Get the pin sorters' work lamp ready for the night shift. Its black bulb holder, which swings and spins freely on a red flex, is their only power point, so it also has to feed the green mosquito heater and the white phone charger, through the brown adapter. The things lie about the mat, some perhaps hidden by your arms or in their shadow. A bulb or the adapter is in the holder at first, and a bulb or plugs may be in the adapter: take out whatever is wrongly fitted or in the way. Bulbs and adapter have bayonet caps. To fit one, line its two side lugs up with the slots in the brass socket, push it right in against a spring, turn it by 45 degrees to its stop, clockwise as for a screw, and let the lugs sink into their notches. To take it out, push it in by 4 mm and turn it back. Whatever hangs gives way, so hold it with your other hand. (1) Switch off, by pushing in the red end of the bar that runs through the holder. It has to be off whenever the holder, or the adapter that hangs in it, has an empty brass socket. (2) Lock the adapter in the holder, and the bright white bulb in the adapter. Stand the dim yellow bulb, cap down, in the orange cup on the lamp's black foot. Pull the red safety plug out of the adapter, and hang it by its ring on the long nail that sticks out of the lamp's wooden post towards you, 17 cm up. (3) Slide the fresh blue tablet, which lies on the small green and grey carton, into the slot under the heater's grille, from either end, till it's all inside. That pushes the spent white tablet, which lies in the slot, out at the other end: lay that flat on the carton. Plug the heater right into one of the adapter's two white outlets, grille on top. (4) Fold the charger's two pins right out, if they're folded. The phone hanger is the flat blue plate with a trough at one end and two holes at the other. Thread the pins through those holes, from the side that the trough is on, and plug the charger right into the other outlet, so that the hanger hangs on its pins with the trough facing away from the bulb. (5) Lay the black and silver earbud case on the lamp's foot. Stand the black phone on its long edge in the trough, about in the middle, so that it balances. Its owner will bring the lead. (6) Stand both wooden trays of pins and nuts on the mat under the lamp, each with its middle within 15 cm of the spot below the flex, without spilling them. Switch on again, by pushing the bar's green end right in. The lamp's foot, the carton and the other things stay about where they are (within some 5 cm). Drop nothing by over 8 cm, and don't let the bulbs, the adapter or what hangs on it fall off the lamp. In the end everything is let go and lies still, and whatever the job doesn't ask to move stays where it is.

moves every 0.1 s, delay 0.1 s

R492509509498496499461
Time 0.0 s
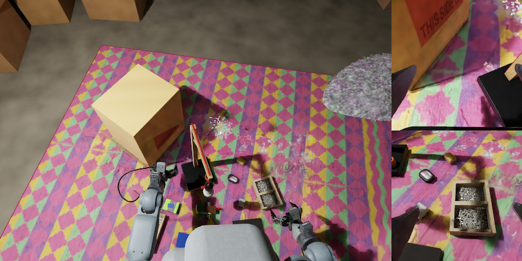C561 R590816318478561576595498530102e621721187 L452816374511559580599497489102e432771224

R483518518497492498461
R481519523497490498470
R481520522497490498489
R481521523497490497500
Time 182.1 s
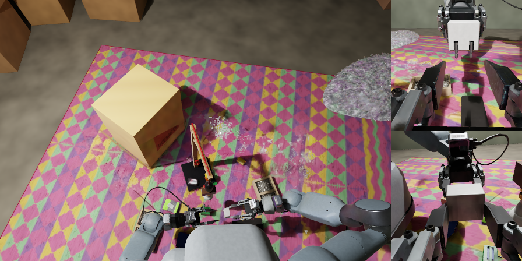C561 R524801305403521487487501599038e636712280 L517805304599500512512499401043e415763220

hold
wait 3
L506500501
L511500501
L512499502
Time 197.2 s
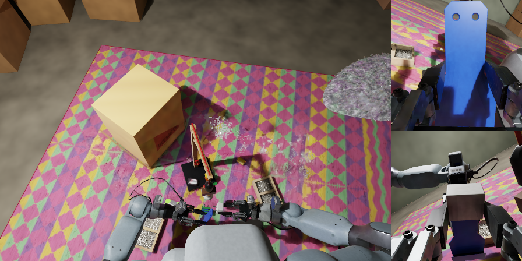C561 R515781306400503509509542590038e642716262 L504798300598514488494463407042e404758229

L500496501498499497490
L502494501498499495490
L502492502498499495490
L502493503498499495490e492494508
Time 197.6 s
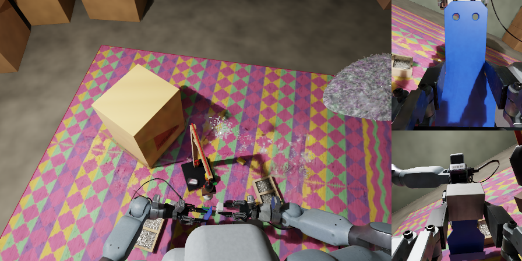C561 R515781306400503509509542590038e642716262 L505795301599507489493460409042e401756231

L501493503499499496490e489492510
L500498500498499498490
Re500504495 L502495500498499496490
Re500504494 L501496501498499497490
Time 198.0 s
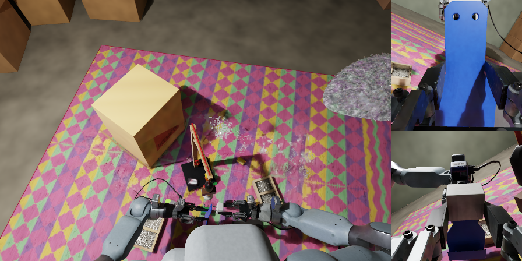C561 R515781306400503508509542590038e642716262 L505792302600500491492459409042e399755233

Le494495506
Le493494506
L499502498
hold
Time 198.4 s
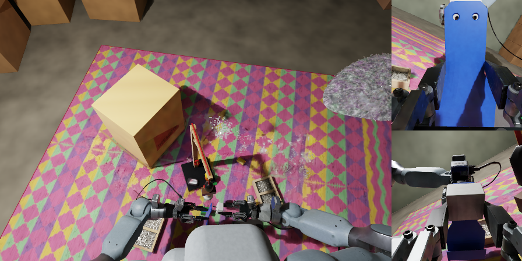C561 R515781306400503509509542590038e642717261 L506791303600498492492458410042e398754234

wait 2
R499500500501499499490
R498500501501499497490
R498498503
R498496502
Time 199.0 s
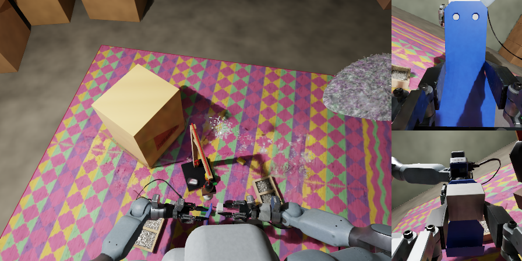C561 R515782306400506508509542590038e642716261 L505791302600498492492458410042e398754234

R498497501
R499498501
R499498501
R499498501
R499498501
R499498501
R499498500
hold
R499499499
R499500499
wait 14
R497500500
R494499501
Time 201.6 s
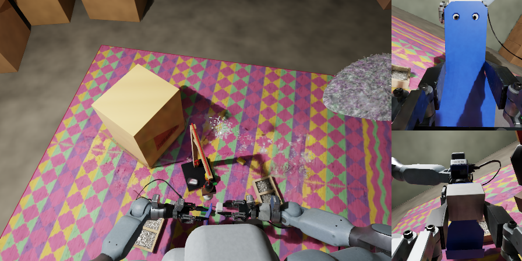C561 R514781306400505508509541591038e642716261 L505791302600498492492458410042e398754234

R492498501
R493498501
R496498501
R496498501
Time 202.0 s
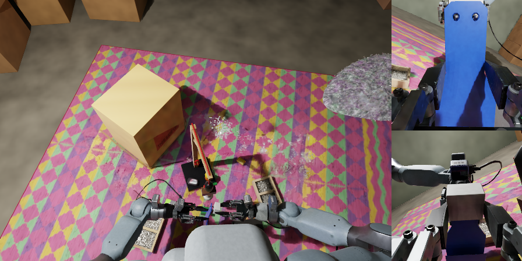C561 R511781306400505508509542590038e641717261 L505791302600498492492457410042e398754234

R494498502
R492498502
R495498501
R498498501
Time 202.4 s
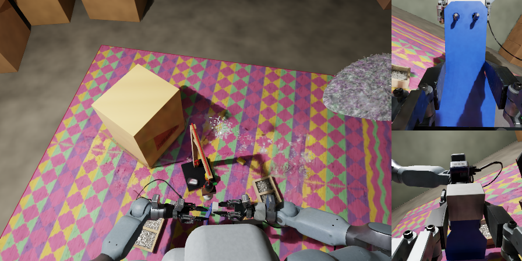C561 R509781306400505508510542590038e641718262 L505791302600498492492457410042e398754234

hold
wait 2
L500499500501500500524
L500499500501500500524
L500500500500500500521
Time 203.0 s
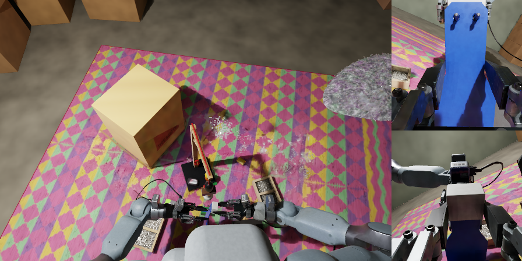C561 R509781306400505508509542590038e641718262 L506791302600498492492458410050e398754234

L500501500500500500507
hold
hold
hold
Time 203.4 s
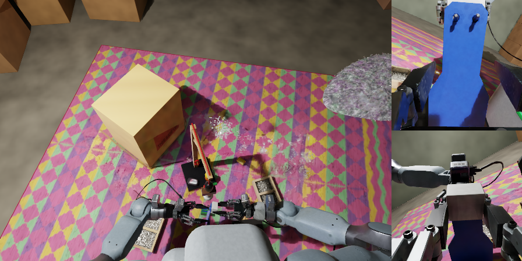C561 R509781306400505508509541591038e641718262 L506791302600498492492458409065e398754234

hold
R500501500501500506490
R500501500501500511490
R512517500506499506490 L489501500
R524528500512498499490 L478501501e484486508
